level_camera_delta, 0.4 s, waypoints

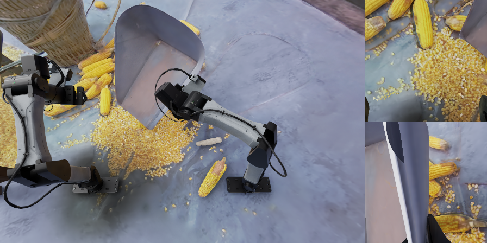R 17 656 494, 8 49 87, 80 48 -35, 4. L -425 650 443, 0 89 46, 100 0 0, 98. Camera 972, 1 89 46, 100 -1 0

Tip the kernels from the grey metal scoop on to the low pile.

R490508502501502500496 L500500500
